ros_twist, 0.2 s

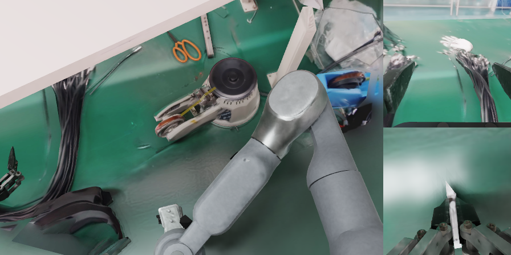R 239 34 25, 19 -3 -98, -11 -99 1, 10. L 540 335 236, 93 -26 -28, -27 -96 2, 88. Camera 116 46 1174, 31 -13 -94, -38 -92 0

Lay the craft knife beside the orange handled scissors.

right_twist: {linear: {x: 0.148, y: 0.022, z: 0.076}, angular: {x: 0.05, y: -0.18, z: 0.16}}
right_gripper: {position: 0.000}
left_twist: {linear: {x: 0.000, y: 0.000, z: 0.000}, angular: {x: 0.00, y: 0.00, z: 0.00}}
left_gripper: {position: 0.088}
